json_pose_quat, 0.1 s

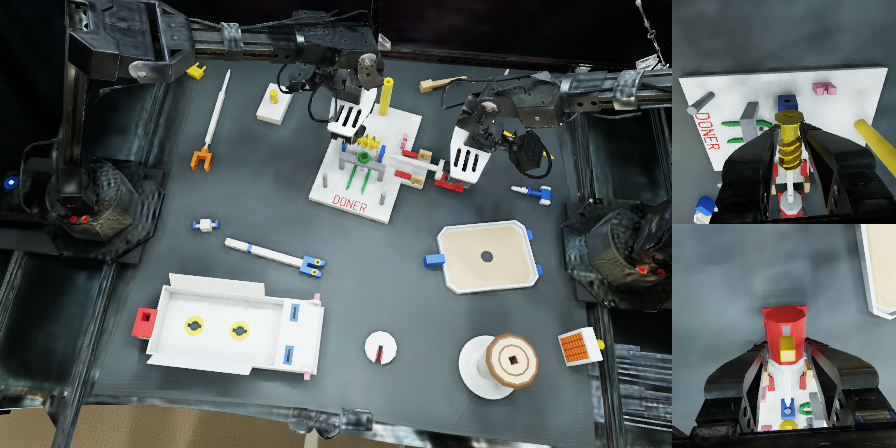R 130 -164 44, 0 1 -100, -97 23 0, 36. L 175 25 67, 0 6 -100, 97 -24 -1, 17. Camera -305 21 802, 38 2 -93, 9 -100 1
{"right": {"position": [0.130, -0.164, 0.044], "rotation": [0.003, -0.622, 0.783, 0.002], "gripper": 0.036}, "left": {"position": [0.175, 0.025, 0.067], "rotation": [0.020, -0.786, -0.617, -0.019], "gripper": 0.017}}

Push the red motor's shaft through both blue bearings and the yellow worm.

{"right": {"gripper": 0.000}, "left": {"position": [0.175, 0.021, 0.068], "rotation": [0.020, -0.786, -0.618, -0.020], "gripper": 0.000}}
